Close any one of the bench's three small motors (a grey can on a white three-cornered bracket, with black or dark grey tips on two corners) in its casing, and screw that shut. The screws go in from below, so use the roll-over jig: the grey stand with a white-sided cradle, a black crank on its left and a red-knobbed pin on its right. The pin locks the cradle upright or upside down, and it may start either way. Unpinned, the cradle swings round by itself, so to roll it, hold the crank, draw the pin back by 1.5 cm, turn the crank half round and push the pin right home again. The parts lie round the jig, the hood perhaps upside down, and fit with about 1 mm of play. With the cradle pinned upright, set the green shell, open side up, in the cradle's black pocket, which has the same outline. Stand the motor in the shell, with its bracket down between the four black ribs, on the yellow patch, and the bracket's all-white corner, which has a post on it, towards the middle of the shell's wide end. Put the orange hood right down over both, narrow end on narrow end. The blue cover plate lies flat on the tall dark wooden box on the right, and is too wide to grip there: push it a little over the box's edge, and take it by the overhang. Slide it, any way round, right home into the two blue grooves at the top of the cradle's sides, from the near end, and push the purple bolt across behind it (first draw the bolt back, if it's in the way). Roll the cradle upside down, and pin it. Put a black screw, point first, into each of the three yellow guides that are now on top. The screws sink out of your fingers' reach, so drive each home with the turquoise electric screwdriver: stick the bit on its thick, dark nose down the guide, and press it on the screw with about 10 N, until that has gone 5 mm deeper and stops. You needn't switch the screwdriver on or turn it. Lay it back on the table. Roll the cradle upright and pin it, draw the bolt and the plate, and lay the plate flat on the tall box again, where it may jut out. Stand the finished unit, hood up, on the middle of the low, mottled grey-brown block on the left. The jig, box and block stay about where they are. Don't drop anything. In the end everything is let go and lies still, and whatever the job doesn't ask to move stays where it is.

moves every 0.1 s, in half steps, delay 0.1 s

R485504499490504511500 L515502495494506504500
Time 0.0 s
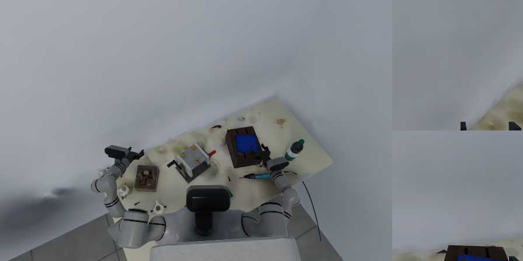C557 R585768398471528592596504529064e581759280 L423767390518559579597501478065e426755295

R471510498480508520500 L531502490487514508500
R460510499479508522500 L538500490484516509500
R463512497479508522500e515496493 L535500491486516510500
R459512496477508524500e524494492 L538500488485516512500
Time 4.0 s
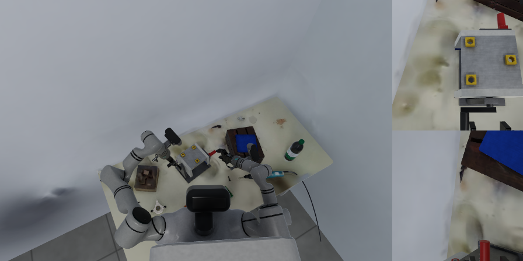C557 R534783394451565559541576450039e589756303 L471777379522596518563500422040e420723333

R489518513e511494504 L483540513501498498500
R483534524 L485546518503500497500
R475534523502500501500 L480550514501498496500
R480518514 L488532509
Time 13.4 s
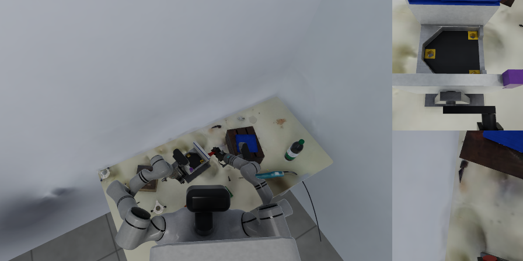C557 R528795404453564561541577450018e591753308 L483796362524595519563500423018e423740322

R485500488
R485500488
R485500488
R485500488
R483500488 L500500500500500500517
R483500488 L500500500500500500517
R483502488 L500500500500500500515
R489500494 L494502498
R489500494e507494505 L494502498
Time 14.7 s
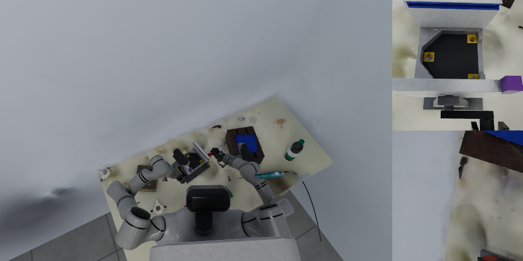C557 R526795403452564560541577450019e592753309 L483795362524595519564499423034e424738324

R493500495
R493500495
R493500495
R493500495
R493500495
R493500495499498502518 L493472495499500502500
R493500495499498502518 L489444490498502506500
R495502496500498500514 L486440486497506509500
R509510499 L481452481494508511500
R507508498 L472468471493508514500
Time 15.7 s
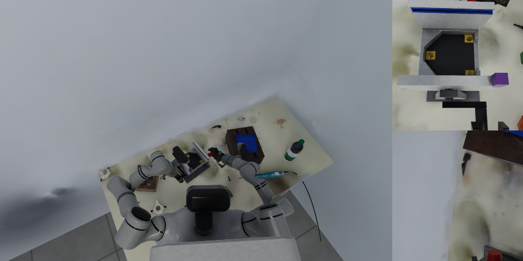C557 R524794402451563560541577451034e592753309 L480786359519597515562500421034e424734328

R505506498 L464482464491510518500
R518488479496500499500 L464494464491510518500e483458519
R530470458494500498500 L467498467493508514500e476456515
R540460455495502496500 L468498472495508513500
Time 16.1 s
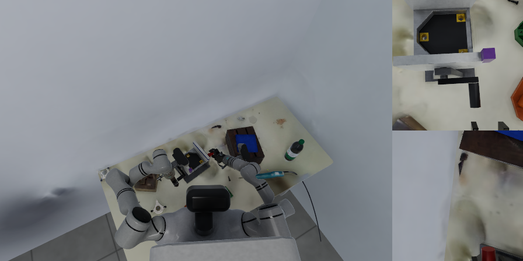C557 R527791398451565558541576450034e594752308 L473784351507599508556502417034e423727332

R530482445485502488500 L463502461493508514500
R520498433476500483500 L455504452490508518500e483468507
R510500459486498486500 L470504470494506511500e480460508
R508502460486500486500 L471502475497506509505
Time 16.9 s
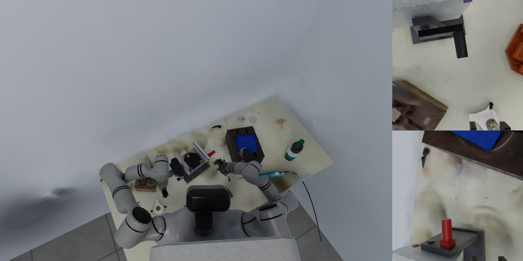C557 R532791376465585539551552432031e595748315 L459786337489599498548504413039e418719333

R506508436481498487493 L467506467494508511500
R504508436481498487494e472504518 L470508466493506513500
R501510430481498487495e471506517 L467510463493506513500
R501508437482500490500 L470510464492508510500e495480502
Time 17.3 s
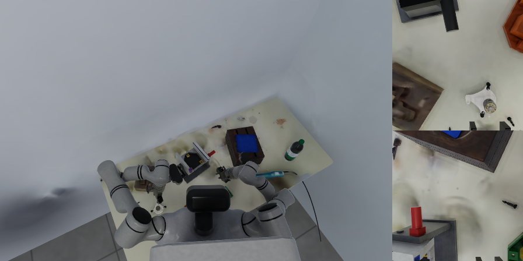C557 R534794360475593525556535425020e591748320 L450788329479598494543504410039e417715334

R504508436481498487500 L468512463492506512500e498478506
R504510429479498486500 L466512469493506514500
R501508437481498489500 L473514469493508513500
R502508441481500489500e492480533 L477514470493508513500
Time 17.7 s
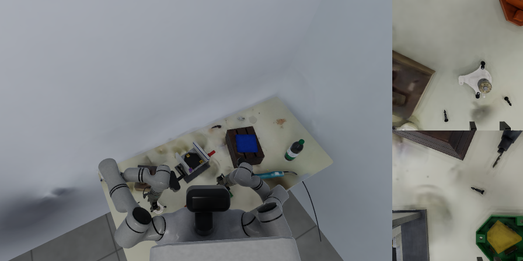C557 R535796348482598513558521421019e587747323 L444790323470595490539503408039e417714335

R502508448481500487500e497474537 L478514471492508512500e512496508
R508504460483496488500 L482514474492506510500e511490510
R507502475490498492500 L488508485496504505500
R502502477491500495500 L489508488496504505500
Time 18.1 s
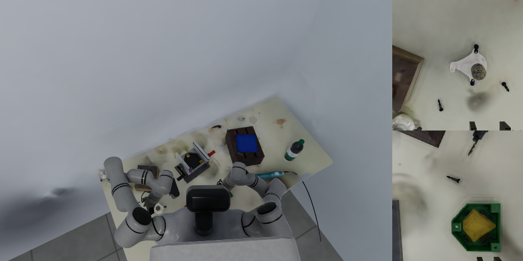C557 R536797340490599501559507420019e586744328 L440793318462592487535502406039e420715336

R502504477490500492500e503476527 L491510488496504505500
R501504479489500494500e510468531 L492510487496502505500
R506500489493498495500 L493508489499502504500e510494508
R504500489495500496500 L495506490499502504500e509490510
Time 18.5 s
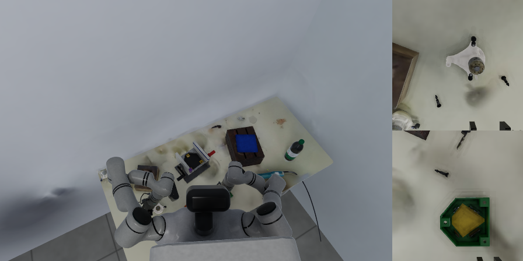C557 R536798335493600494559499419019e586741332 L437794316458590486534501406039e421715336

R502502488496500494500 L496504492497502503500
R501502485493500495500e508470524 L495504490497502503500
R501502485493500495500e513462528 L497506490497502503500
R505500498 L498504493
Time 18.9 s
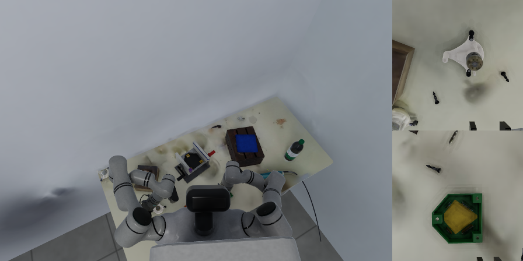C557 R536798332497599490559494419019e586739334 L436795314455588485532501405039e422715337

hold
hold
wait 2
R518522510502500501500
R533546520505500504500
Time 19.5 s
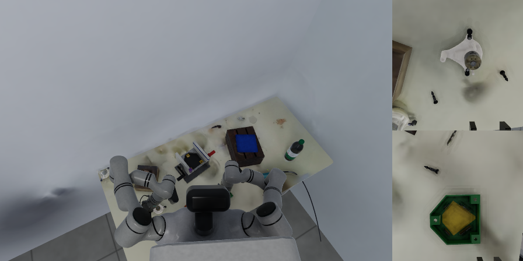C557 R537800333497599490560494420019e588737334 L436795314455588485532500405039e422715337

R543554524508504503500
R538552520506504502500
R530546517
R525540513504504501500
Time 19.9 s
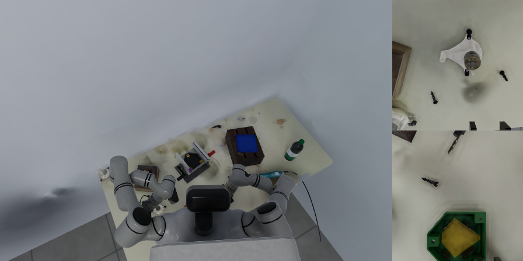C557 R544810337494600494560498420019e597739327 L436795314455588485532500405039e422715337

R518530510
R511526504
R505522504
R504520501
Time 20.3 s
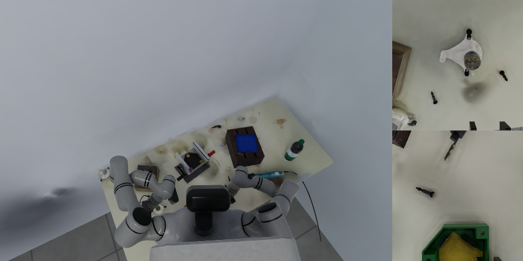C557 R546816338494600495559500419019e600740323 L436795314455588485532500405039e422716337

R500514500
R500512500
R497514501
R500516500
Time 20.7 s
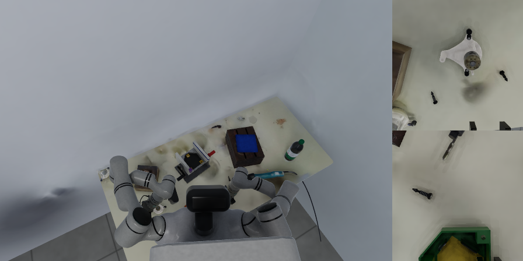C557 R546819338494600495559500419019e600741322 L436795314455588485532500405039e422716337

R498516499
R500510500
R498502499500500500481
R500500500500500500481
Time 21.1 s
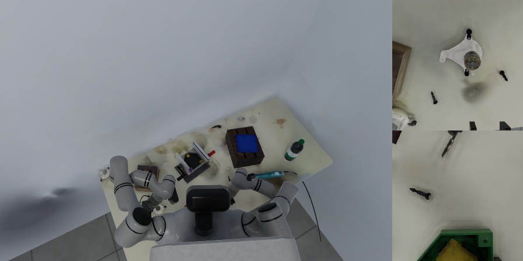C557 R546820338494600495558500419010e599742321 L436795314455588485532500405039e422716337

R500500500500500500491
hold
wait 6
R494456504
R489412507
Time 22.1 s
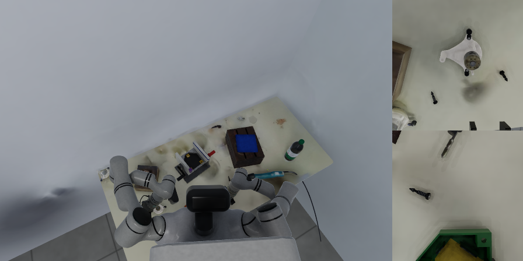C557 R546817338494600495558499418003e598740324 L436795314455588485532500405039e422716337

R476394515504496501499
R470398519
R462398523
R462398523
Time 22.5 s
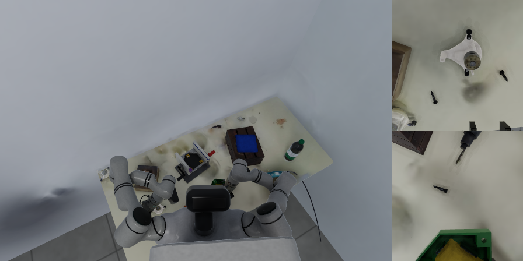C557 R540796342493600496558501418003e592733335 L436795314455588485532500405039e422716337

R455404524
R449406529502496501499
R442410532504494501499e450406557
R439414535e453394549
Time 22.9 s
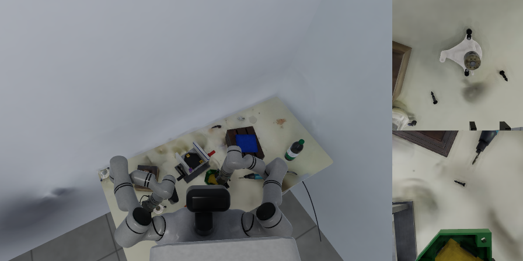C557 R530777347493600496560501420003e581720346 L436795314455588485532500405039e422716337

R436418543
R431422544
R425430543504496501499
R419436543e430416505
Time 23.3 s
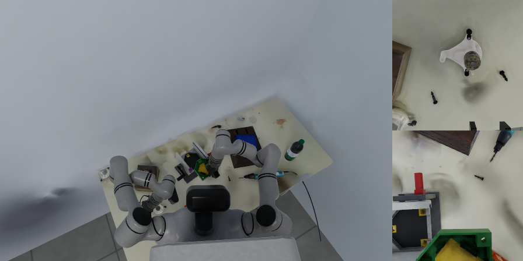C557 R514760357493600498561503421003e567702352 L436795314455588485532500405039e422716337

R424462541e439432499
R433480540503500503499
R442492532
R464496519
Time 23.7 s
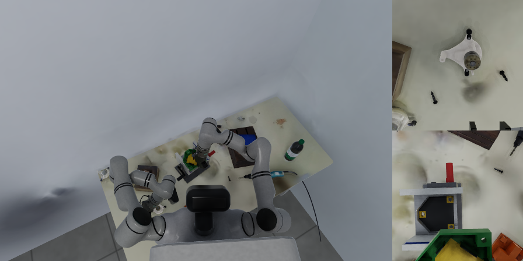C557 R502756364491600499561504421003e557694352 L436795314455588485532500405039e422716337

R474510514
R476520515502498501499
R474520512
R480516510
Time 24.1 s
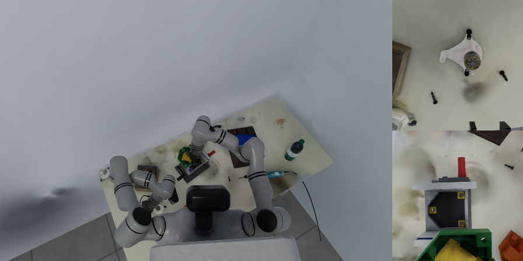C557 R497759367491600499562505422003e551694351 L436795314455588485532500405039e422716337

R484512509
R487510508
R489510507
R489510507
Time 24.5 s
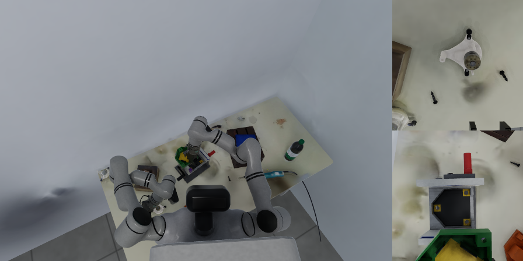C557 R495761369491600499562505422003e548694350 L436795314455588485532500405039e422716337

R489508507
R489508507
R492504504
hold
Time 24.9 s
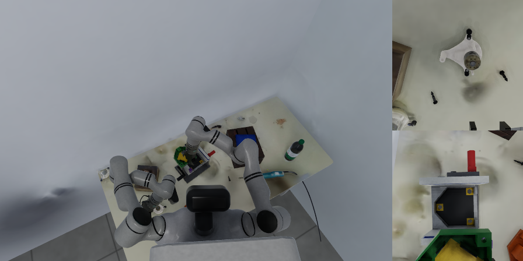C557 R493762370491600499562505422003e547695350 L436795314455588485532500405039e422716337

hold
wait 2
R519516517
R539532535501498498499
R552540544499500496499
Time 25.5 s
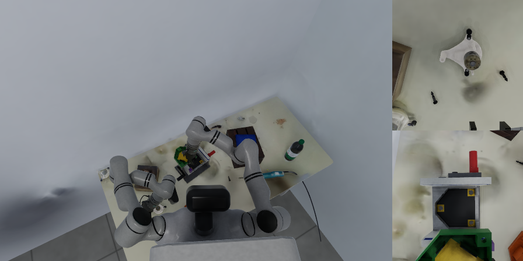C557 R497767374492600499564505423003e548696350 L436795314455588485532500405039e422716337

R532524528
R530524528
R535530534
R532542528
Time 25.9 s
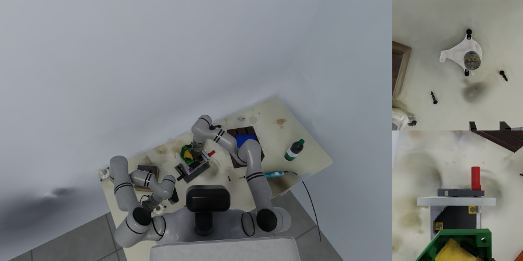C557 R503772379493600499564504423003e551700351 L436795314455588485532500405039e422716337

R514546514
R501552503
R500552500
R500548500
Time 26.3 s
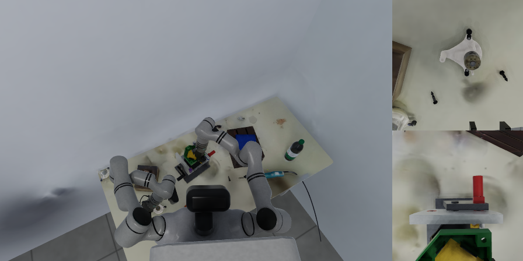C557 R505781381493600499563504422003e553704351 L436795314455588485532500405039e422716337

R500542500
R500534500
R501520498
R501516498
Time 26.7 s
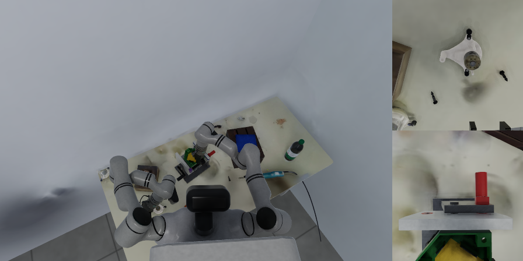C557 R505788381493600499563504422003e553708350 L436795314455588485532500405039e422716337

R500516500
R500518500
R502516501
R500516500
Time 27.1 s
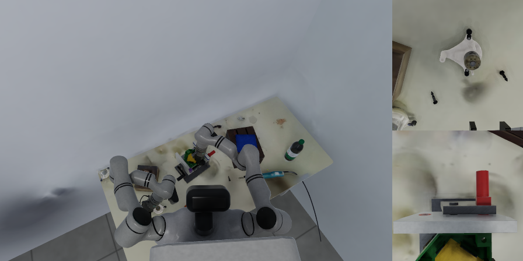C557 R505791381493600499563504422003e552710350 L436795314455588485532500405039e422716337

R500516500
R500514500
R500508500
hold
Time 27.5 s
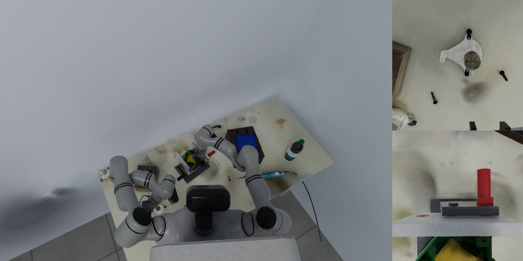C557 R505794381493600499563504422003e552711350 L436795314455588485532500405039e422716337

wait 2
R502504501
R503508499
R503510499
R501510498
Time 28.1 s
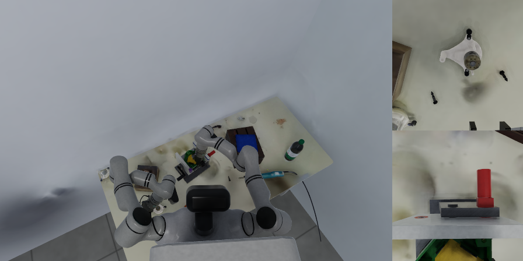C557 R505795381493600499563504422003e552712350 L436795314455588485532500405039e422716337

R498510499
R500510500
R500508500
R500508500
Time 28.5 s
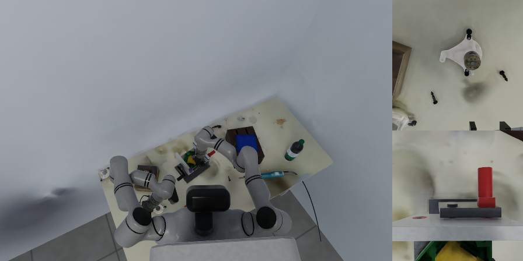C557 R505797381493600499563504422003e552713349 L436795314455588485532500405039e422716337

R500510500
R502510501
R502510501
R502510501
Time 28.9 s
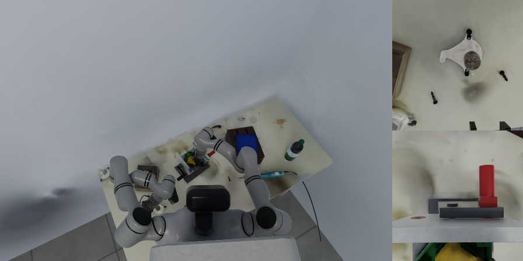C557 R504798381492600499563504422003e551713349 L436795314455588485532500405039e422716337

R502510501
R502510501498500499499
R500500500500500500499
hold
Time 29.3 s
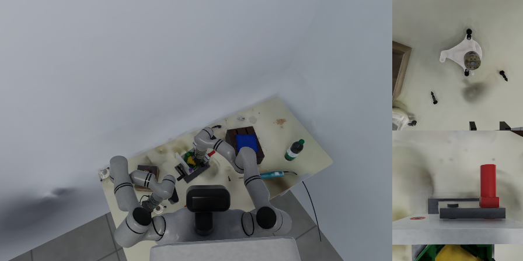C557 R504799381492600499563504422003e551713349 L436795314455588485532500405039e422716337

hold
hold
hold
R500502500498500499514 L522514516
R500502500498500499514 L544528531
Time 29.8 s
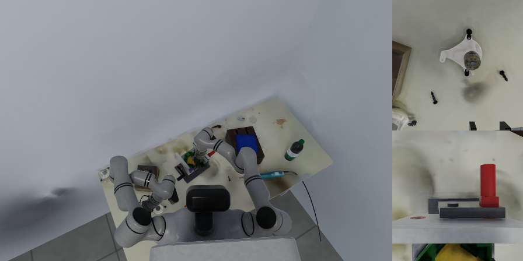C557 R505799382493600499563504423004e551713349 L437796315455588485532500405039e424716338

R500500500500500500511 L550532533501502498500
L549532530
L552536533
L547532529
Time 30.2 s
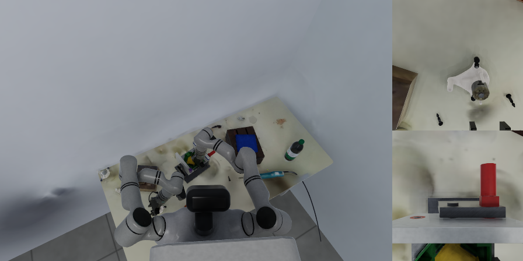C557 R504799381493600499563504423015e551713349 L448804323456588485532500405039e433720340

L528530516
L513534507
R501470498 L506530502
R501442498 L503524499
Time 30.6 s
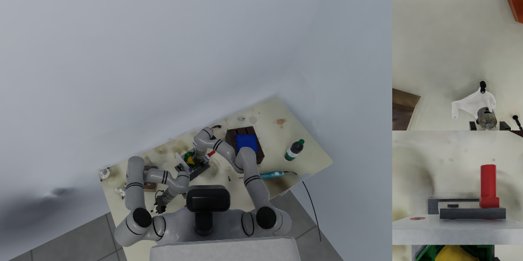C557 R505795381493600499563503423015e551711349 L451810324456588486531500405039e437723340

R500434500 L500518500
R500458500 L500512500
R500466500 L502504501500502500461
R499466497 L502502501500502500461
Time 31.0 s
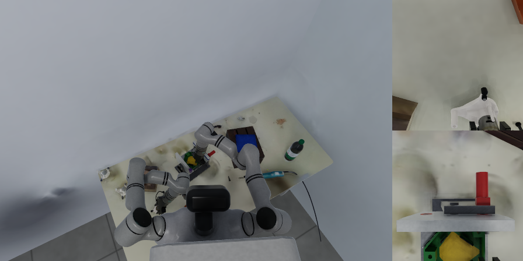C557 R505786381493600499563504423015e552707351 L451812324456588486531500405025e438724340

R498466499 L500500500500500500475
R499474497 L500500500500500500478
R499478497 L499500502500500500478
R499482497 L499500502500500500478
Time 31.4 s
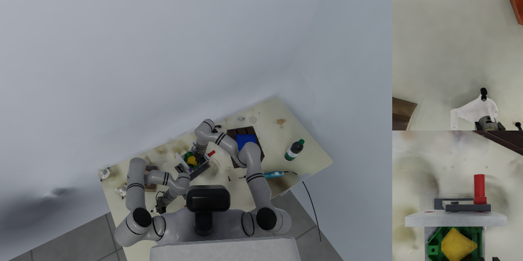C557 R505782381493600499563504423015e553705351 L451812324456588486531500405024e438725339

R498484499 Le498508495
R499486497 Le498510495
R499486497
R499484497
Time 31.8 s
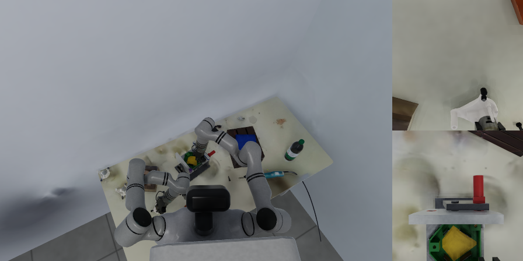C557 R505779381493600499563504423015e553703351 L451812325456588486531500405024e438725339

R498490499
R500496500
hold
hold
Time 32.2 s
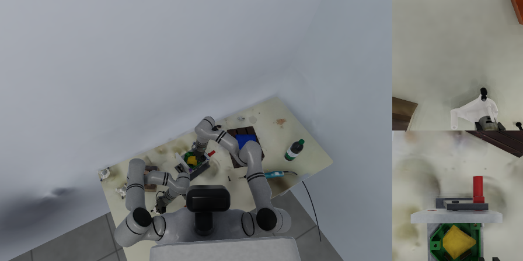C557 R505778381493600499563504423015e553703351 L451812324455588486531500405024e438726339

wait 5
R505496491501484503500
R512494485502468505500
R515494488502470505500 L502472507500506500490
R515496493503474503500 L505442515500510500490
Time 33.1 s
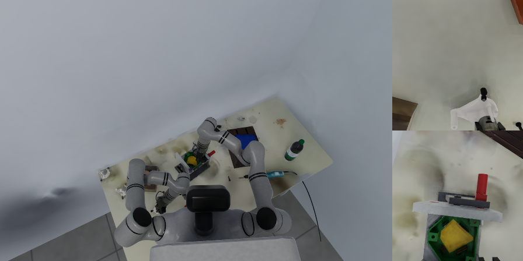C557 R507777379490600499576507435015e558703352 L452810324456589486530500404024e438724340

R512496491503476503500 L501430522499512502490
R513494488502474505500 L502436535501522503490
R515494486502470505500 L507440545502530501490
R513496492503478503500 L508456537502524501490
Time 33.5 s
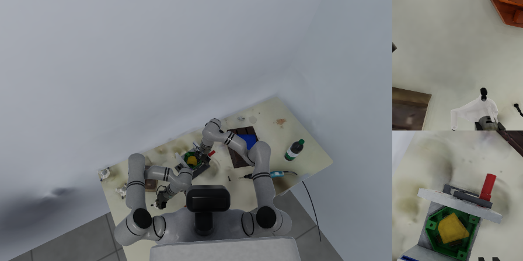C557 R509775376487599499588511454015e564705352 L454796331454588494513499401024e441716343

R512498491503478503500 L506456538501524503490
R513500488503470503500 L510448544499530502490e519438517
R512500489501478503500 L507456539502522501490e514440514
R513500488501478503507 L507456539502522501490
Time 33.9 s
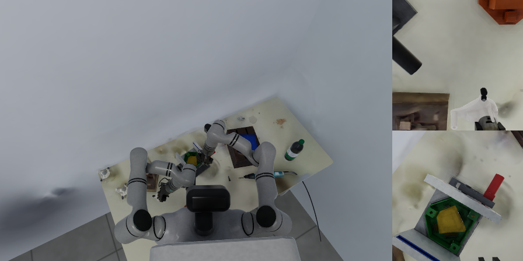C557 R511775374486599498594513469015e569706352 L456789338453588501497499400024e443708346

R516502485502472505507 L510450544502530501490
R513502488503478503500 L507458539504524501490
R515504488503478503506 L507458539502524501490e508446503
R517506483502468505505 L512450545499530502490e506438500
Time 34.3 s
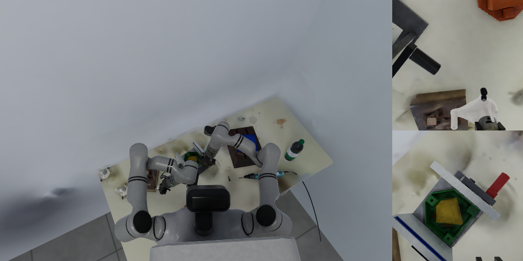C557 R515776371483599497598516491025e574707352 L458779347454588511474498404024e445699347

R515506488501480503500 L510460538502522501490
R515508488503480503507 L513462536502522501490
R519510481504466506507 L516454544502532501490
R515508486501480503500 L509468533504520499490
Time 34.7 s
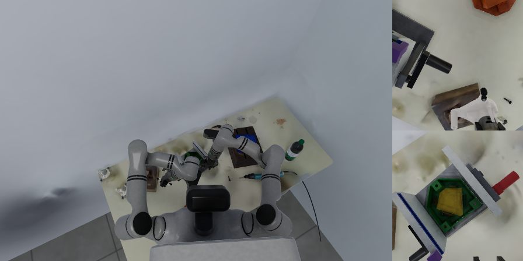C557 R518777368481598495598519510032e579709351 L461772354457588519457498410024e446691347

R514508486501480503506 L509468533502522501490
R517512481504468506505 L519460543499534502490e498454493
R525516477504464506506e533526484 L524454553504534499490e495450490
R525516477504464506500 L524456551503536499490
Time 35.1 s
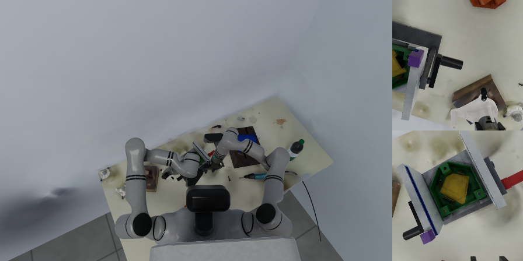C557 R522780363479598493591522534039e585712348 L465764363463588529435498424024e445684345

R525520477502464505500 L524458551503536499490
R525520477502464505500 L524458551503534499490
R523520476502466505500 L525462549502536501490
R524522475502464505500 L526464547503536499490
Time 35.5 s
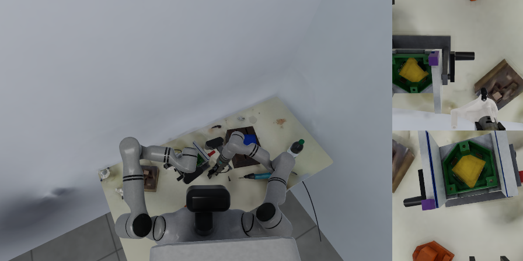C557 R526783359478597490579524556040e590716345 L470757371471588537418497442024e442680344

R523522476504464506500 L526468545503536499490
R523522476504466506500 L525472543503534499490
R523524478503464503500 L526476541503536499490
R523526478503464503500 L525478538503536499490
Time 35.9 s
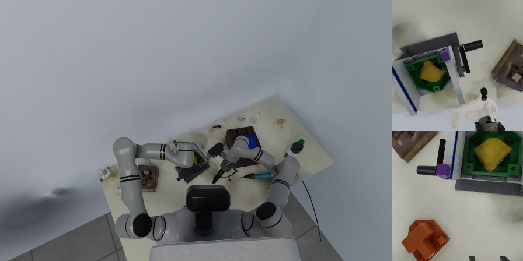C557 R531788354478597487559524577040e595719342 L476752379483588544405497468024e439677342

R520526480502464505500 L523480538501534498490
R519528481502464505500 L525482537501534498490
R517530483504466506500 L524484534503534499490e477514498
R518530485504466506500 L523488531500536500490e477518498
